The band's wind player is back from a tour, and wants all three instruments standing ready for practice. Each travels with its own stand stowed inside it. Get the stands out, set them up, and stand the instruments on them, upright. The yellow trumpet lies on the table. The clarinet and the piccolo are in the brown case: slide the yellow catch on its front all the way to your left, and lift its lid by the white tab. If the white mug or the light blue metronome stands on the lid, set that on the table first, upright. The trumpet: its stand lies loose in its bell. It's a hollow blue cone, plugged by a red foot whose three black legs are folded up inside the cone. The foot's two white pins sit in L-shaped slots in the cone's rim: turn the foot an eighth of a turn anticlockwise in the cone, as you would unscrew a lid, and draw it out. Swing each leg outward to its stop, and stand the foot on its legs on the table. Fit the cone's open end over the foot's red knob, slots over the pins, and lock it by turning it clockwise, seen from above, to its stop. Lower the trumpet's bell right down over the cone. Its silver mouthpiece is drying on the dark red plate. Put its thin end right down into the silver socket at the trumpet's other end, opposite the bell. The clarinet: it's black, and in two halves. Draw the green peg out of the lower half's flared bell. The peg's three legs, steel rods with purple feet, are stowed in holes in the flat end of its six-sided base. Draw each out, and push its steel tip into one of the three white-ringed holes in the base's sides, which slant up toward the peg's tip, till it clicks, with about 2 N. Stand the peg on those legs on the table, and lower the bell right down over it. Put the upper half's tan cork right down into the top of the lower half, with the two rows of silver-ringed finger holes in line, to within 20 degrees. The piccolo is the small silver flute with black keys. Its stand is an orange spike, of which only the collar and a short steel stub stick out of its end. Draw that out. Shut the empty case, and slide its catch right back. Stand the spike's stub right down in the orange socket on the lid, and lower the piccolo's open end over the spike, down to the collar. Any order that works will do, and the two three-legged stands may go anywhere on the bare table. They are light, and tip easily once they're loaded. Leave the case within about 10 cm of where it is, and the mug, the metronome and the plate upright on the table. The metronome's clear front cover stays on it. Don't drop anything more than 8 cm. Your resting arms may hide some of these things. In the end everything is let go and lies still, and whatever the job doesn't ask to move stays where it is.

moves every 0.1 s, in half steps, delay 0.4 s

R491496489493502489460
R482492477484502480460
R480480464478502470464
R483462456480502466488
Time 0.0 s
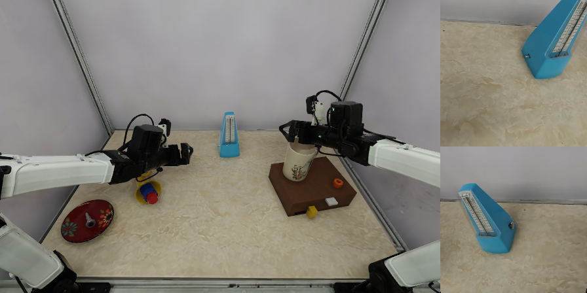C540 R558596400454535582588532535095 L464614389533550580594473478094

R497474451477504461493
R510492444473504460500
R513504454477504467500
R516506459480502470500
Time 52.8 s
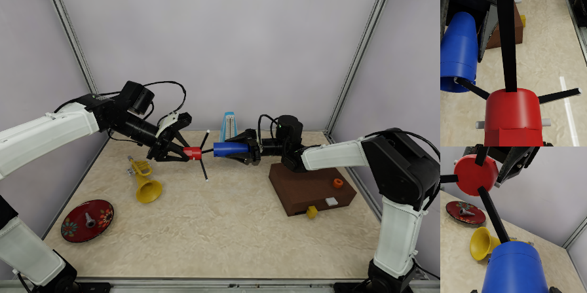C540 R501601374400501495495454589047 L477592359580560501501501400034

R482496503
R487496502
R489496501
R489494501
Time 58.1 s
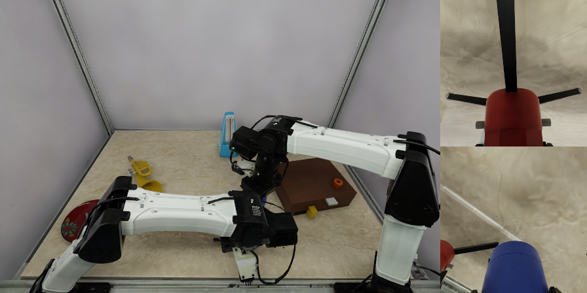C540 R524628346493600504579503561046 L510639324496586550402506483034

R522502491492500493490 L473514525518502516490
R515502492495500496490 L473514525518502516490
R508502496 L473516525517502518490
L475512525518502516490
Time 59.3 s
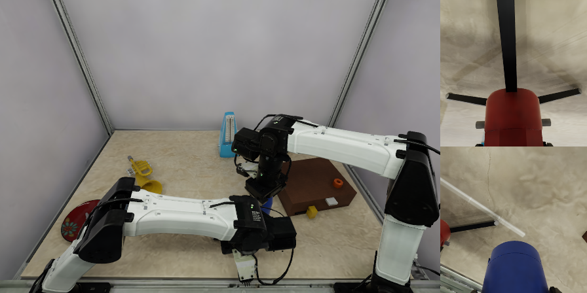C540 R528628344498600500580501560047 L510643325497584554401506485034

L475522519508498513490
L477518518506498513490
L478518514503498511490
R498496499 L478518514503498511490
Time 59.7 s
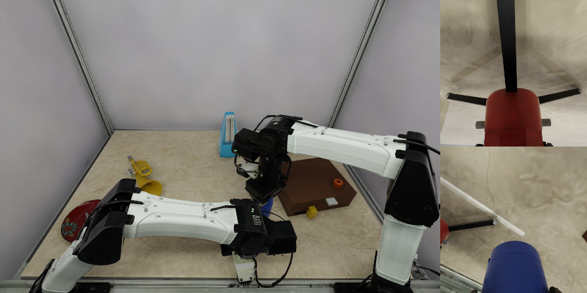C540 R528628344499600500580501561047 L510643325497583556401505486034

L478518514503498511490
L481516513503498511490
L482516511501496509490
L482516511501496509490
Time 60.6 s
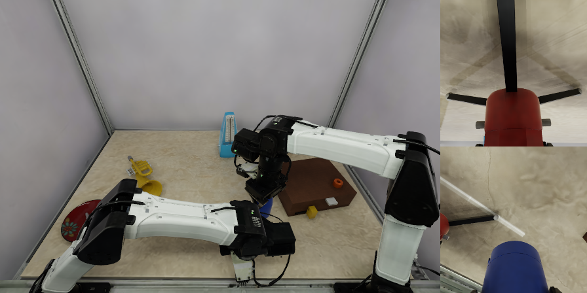C540 R528628344499600500579501561047 L509643326496582558401504487034

L495488503
L493488502
L493488502505500504500
L493460502505500504500
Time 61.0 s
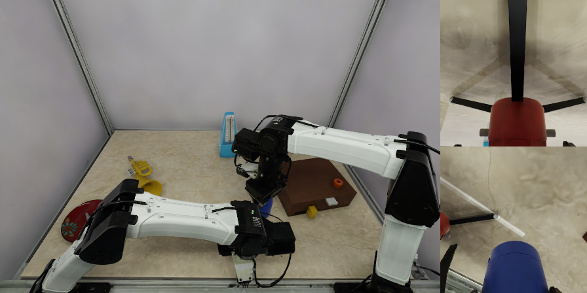C540 R528628344498600500579501561047 L510645325496583555401505487061

L493432502
L482424490506492500475
L471428480509486497475
L435454453513470494483
L412466429517458487500
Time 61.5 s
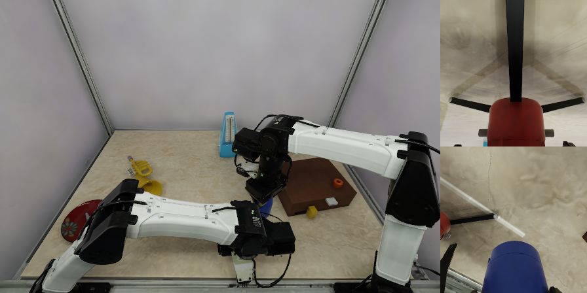C540 R528628344498600500579501561047 L509644325496583555401504487061

R474502483499502497490 L382470418522444480500
R447502463 L370470423524434472500
R421502446 L361470447525422464500
R400504433 L358470470525414458500
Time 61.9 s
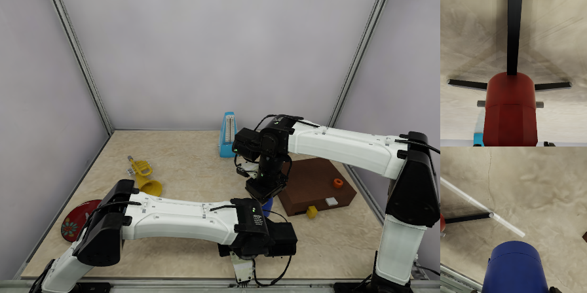C540 R528628344498600500579501561047 L504641321490581557403504477037

R409514438495506496490 L361472494520406454500
R423520447496510494490 L365474506514400452500
R447520463496510494490 L375480515508398452500
R459518472498510493490 L382486524503396454500
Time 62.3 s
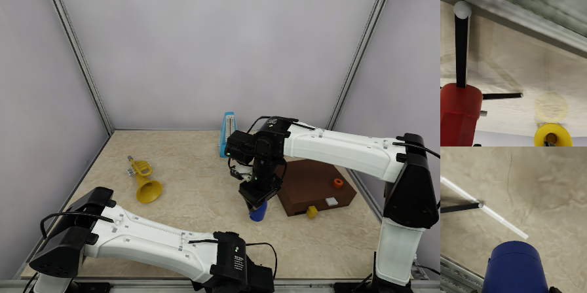C540 R520626339496600501579502562047 L486641309480577560412513454037

R476514484498508493490 L394490528497396457500
R486512491497506495490 L406494528495398458500
R493512496497504495490 L415496527492400460500
R494512498499502496490 L420498526492402461500
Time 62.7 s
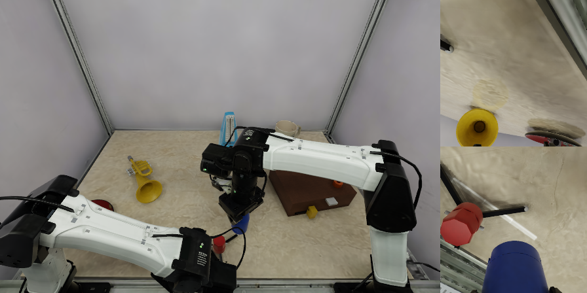C540 R508628330496600500579503561047 L463640312466579552450531420037

R494512498500502494490 L423498529494404462500
R494512498500502494490 L427496530497406465500
R494510498 L428496533500406468500
R497508497 L428496533501406471500
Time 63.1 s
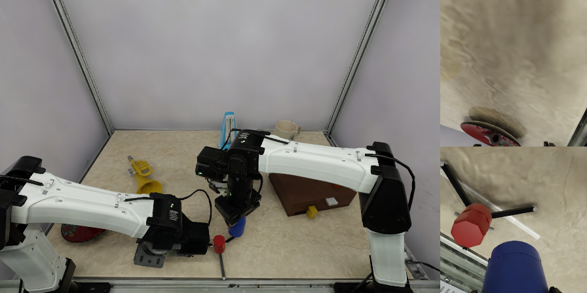C540 R507628329496600500580503560047 L450639318460585533495534406037

L425496534504406474500
L425496536506406477500
L425496536509408480500
L425496536510408482500
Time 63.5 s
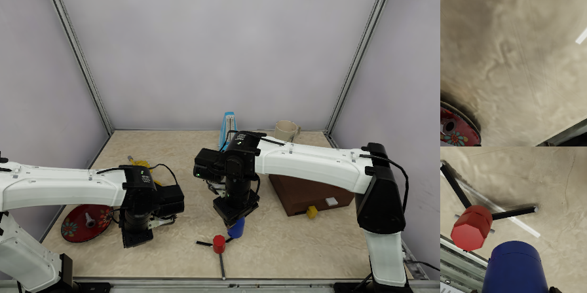C540 R506630329498600499581502559047 L436639326463592509550529419037

L425496534511408485500
L426496532513408485500
L428496533515408486500
L429498535516408484500
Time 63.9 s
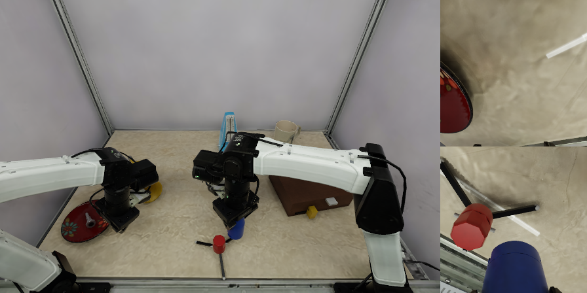C540 R506629329498600499581502559047 L421639334470595495586524454037

L432496539518410483500
L433496543521410482500
L434492546523412480500
L434490552527414482500
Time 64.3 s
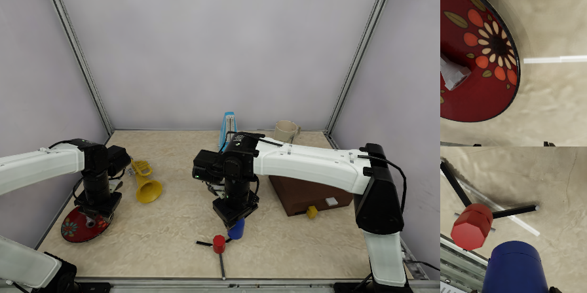C540 R506629329499600499581502559047 L407639340480597487598521502037

L448488550525430483500
L460486550523446487500
L482486542520468492500
L493484534515482494500
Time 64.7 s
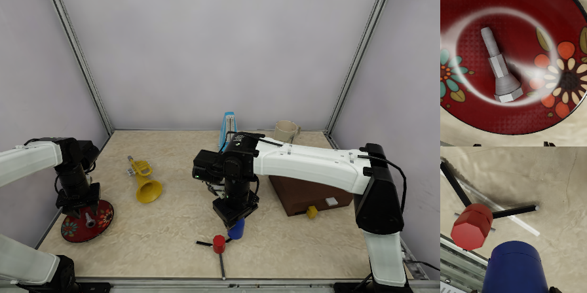C540 R506629329499600499581502559047 L395640343492599487590513542037

L499484527511492497500
L500484525509496497500
L499484523509496499500
L499486523509496499500
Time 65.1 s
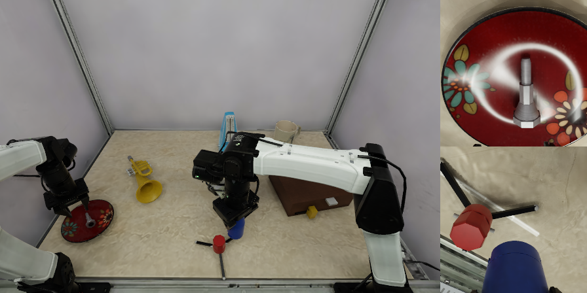C540 R506629329499600500581501559047 L388640346499600492575506566037

L498488518508496501500
L498492512
L498496506
hold
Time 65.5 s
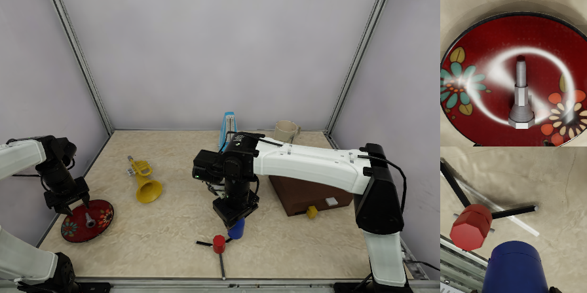C540 R506629329499600500581501559047 L388639348500600494574504567037

hold
hold
hold
R481500494
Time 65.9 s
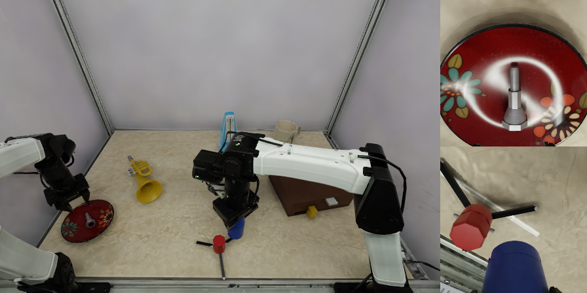C540 R506629329499600500581501559047 L388638349500600496573502568037

R465498491
R460500489
R465508484497500497490
R481512487496500492490
R485510489496502494490
R489508490497502495490
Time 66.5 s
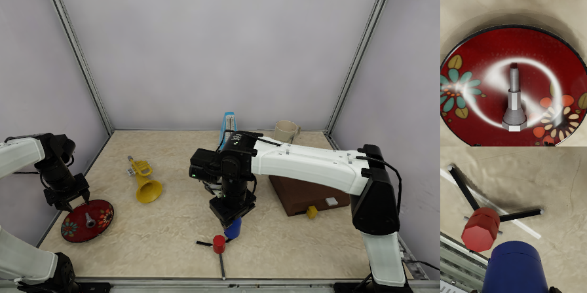C540 R502628328496600501580503559047 L388638349500600496573502568037

R491508491497502495490
R491508491
R488512492
R491514491
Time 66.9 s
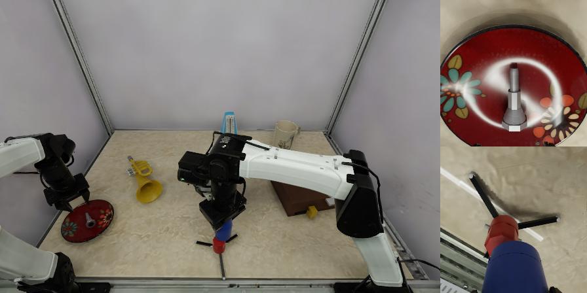C540 R497629327496600501580503560047 L388638349500600496573502568037

R496512492497502495490
R500510494
R503508497
R503506499
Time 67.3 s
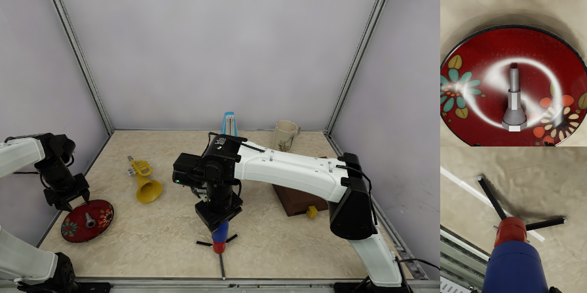C540 R495629326496600501580503560047 L388638349500600496573502568037

R503506499
R503506499
R503506499
R503504499
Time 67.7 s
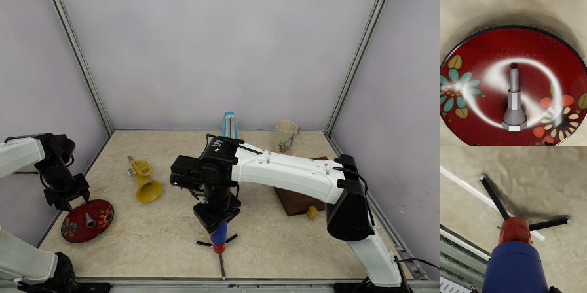C540 R494629325497600500580502560047 L388638349500600496573502568037

hold
hold
hold
R500506500
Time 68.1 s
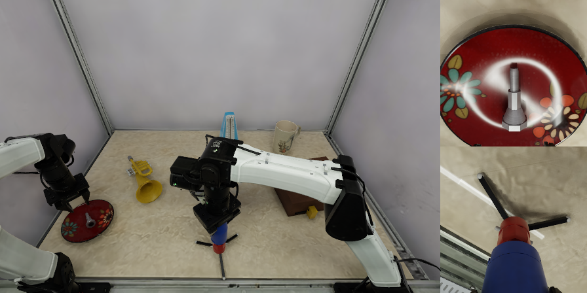C540 R495630325498600500580501560047 L388638349500600496573502568037

R500512500
R500518500
R501524498
R498518499
R496508501
R493500502
R496500501
hold
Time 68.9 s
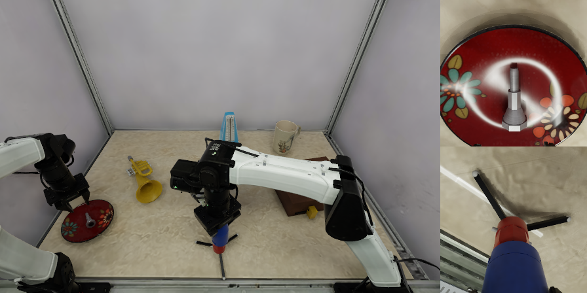C540 R495632325500600499580500560047 L388638349500600496573502568037

hold
hold
R498494499
R498490499
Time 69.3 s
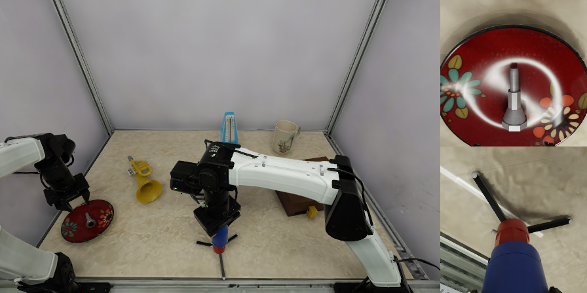C540 R495633325500600499580500560047 L388638349500600496573502568037

R498488499
R500488500
R500488500
R500492500
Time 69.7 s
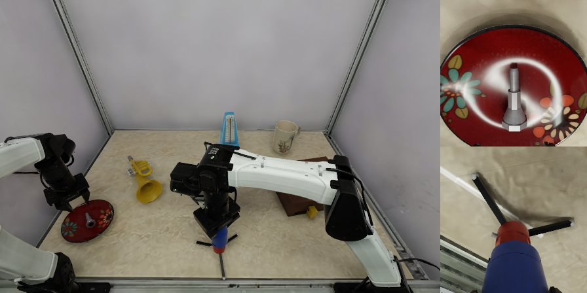C540 R495634325500600499580500560047 L388638349500600496573502568037

R500496500
R500502500
R500508500
R498512499
R497512501
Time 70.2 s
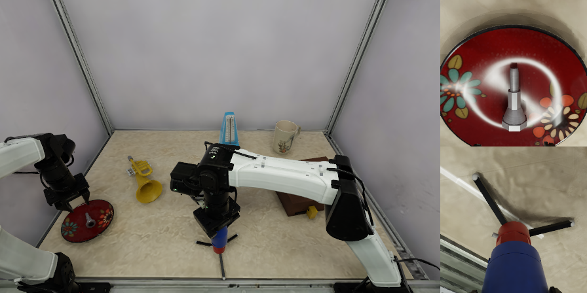C540 R495634325499600500580501560047 L388638349500600496573502568037

R497514501
R498518499
R498516499
R498514499
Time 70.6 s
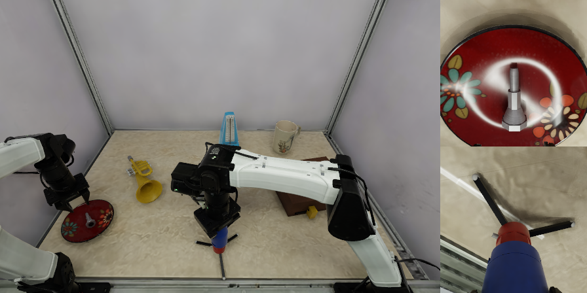C540 R495635325499600500580501560047 L388638349500600496573502568037

R496514501
R497514501
R497516501
R498518499
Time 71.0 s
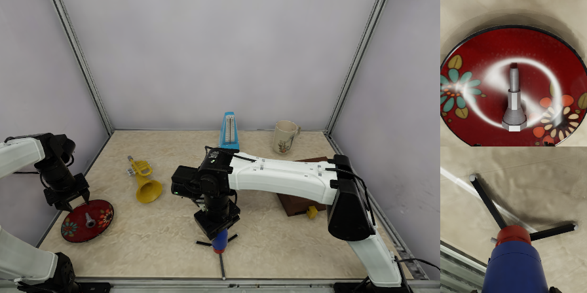C540 R495637325499600500580501560047 L388638349500600496573502568037

R497516501
R497516501
R496516501
R497514501
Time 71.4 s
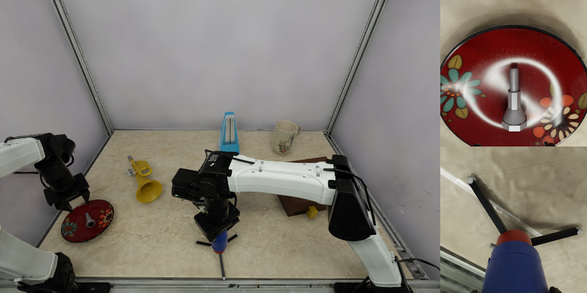C540 R495639325499600499580501560047 L388638349500600496573502568037

R497516501
R497516501
R498516499
R497510501
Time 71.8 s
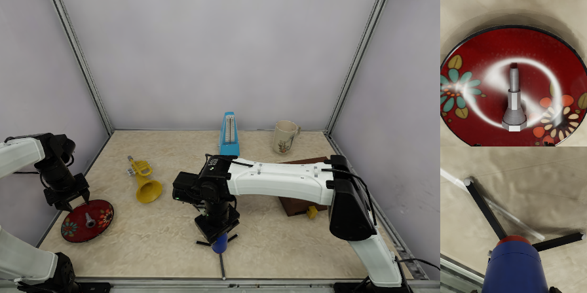C540 R495642325499600500580501560047 L388638349500600496573502568037

R497508501
R497508501
R497506501
R497506501
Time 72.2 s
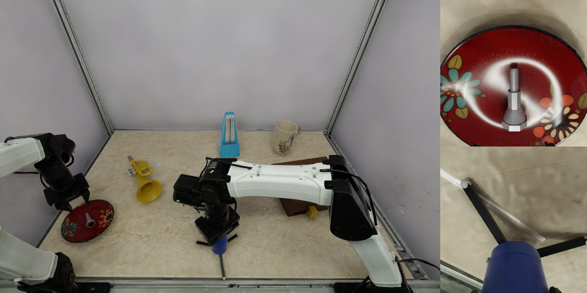C540 R495644325499600500580501560047 L388638349500600496573502568037

R497506501
R497506501
R497506501
R497506501
R497506501
R497506501
R500500500
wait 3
R500500500500514500490
R500502500500530500490
R500504500500544500490
R500504500500550500490
R500506500499554497490
R500508500499556497490
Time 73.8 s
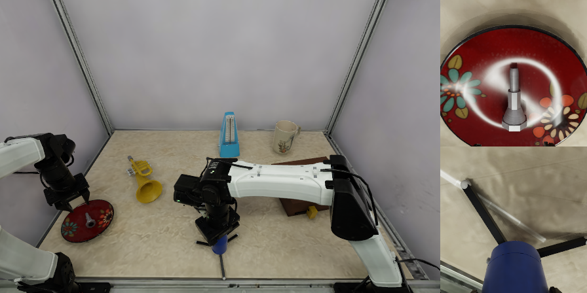C540 R495644325499600500582501558047 L388638349500600496573502568037

R500508500499556497490
R500510500499558497490
R500512500499558497490
R500514500499558497490
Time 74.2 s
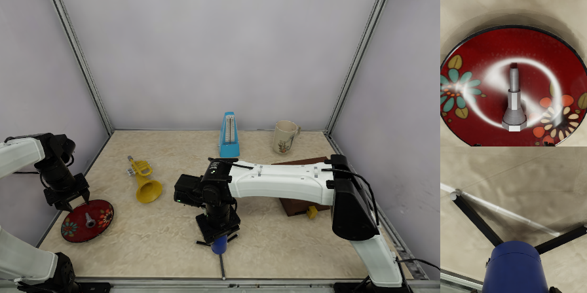C540 R495644326499600501592501539047 L388638349500600496573502568037

R500514500499558497490
R500514500499558497490
R500516500499558497490
R500516500499558497490
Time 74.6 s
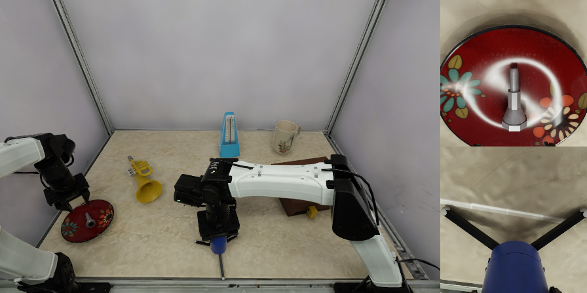C540 R496644326499600502599501512047 L388638349500600496573502568037

R500518500499554497490
R500518500499550497490
R500518500499536497490
R503518499497526497490
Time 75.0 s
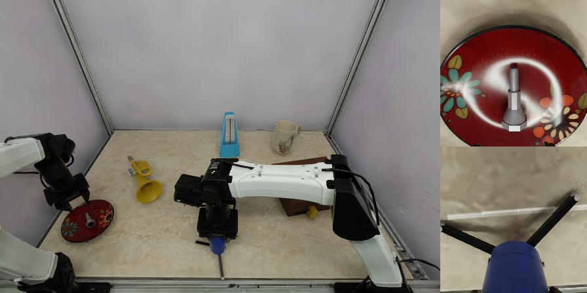C540 R497644327499600502599501486047 L388638349500600496573502568037

R505520497497516495490
R505522497497510495490
R500500500500500500490
hold
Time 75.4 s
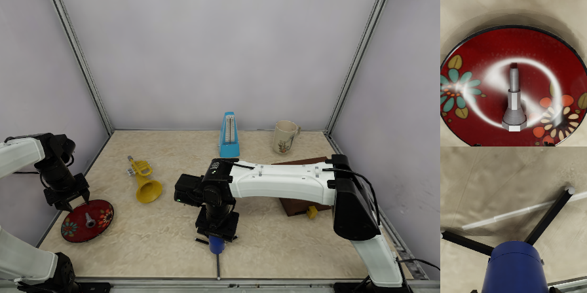C540 R497644327498600502595502469047 L388638349500600496573502568037

hold
hold
hold
hold
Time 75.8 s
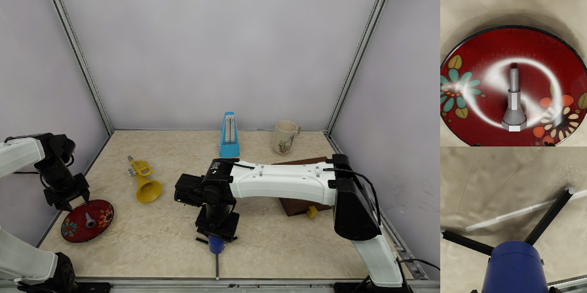C540 R497644327498600502595503468047 L388638349500600496573502568037

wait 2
R500494500 L502522501
R503486499 L502542501501502498500
R503480499 L501562498
R503476499 L502574494
R503476499 L500570500
R502476501 L501568504
R509478516 L501562504
R515480530499502497490 L501558503
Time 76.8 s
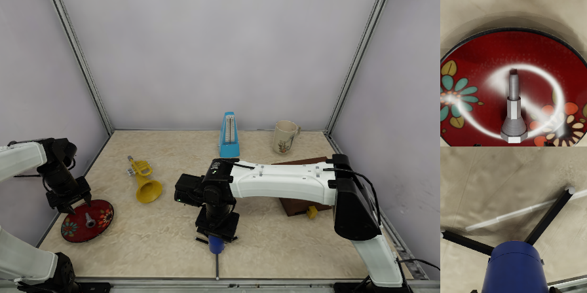C540 R497644327498600502595503468047 L388642349500600497573501568037

R522482543 L502544501
R524482548 L501530498
R522484537 L501520496
R518488527 L503516492494504498500
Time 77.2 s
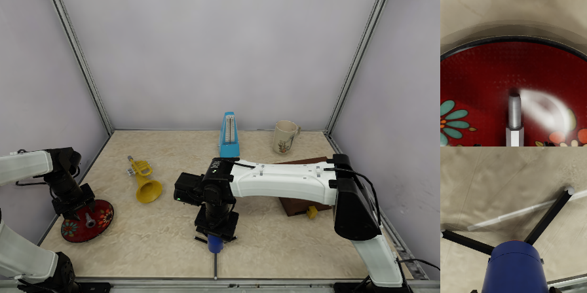C540 R496643327497600503595504468047 L388651350500600498573501568037

R516490522499496496490 L504516489492504497500
R513490519499494496490 L504518487492504497500
R511496516499496496490 L504516489492502497500
R511502512 L503510491
